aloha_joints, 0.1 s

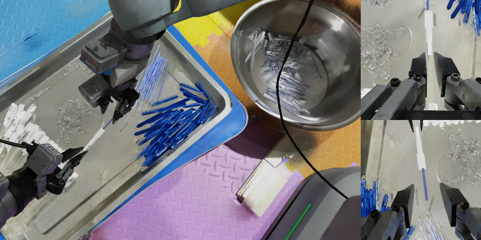R joints 32 70 -80 74 64 -33 -40, 552 85 92, 4 48 -87, 100 -7 1, 33. L joints -3 -40 41 -68 -30 7 75, 549 182 75, 1 -68 -73, -100 -1 0, 11. Camera 324 125 734, 15 -20 -97, -78 -63 1
[-0.054, -0.690, 0.707, -1.182, -0.519, 0.130, 1.306, 0.11, 0.562, 1.225, -1.389, 1.288, 1.109, -0.582, -0.701, 0.33]

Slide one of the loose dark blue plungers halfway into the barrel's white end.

[-0.059, -0.686, 0.723, -1.161, -0.548, 0.092, 1.313, 0.00, 0.575, 1.066, -1.397, 1.556, 1.299, -0.720, -0.392, 0.33]
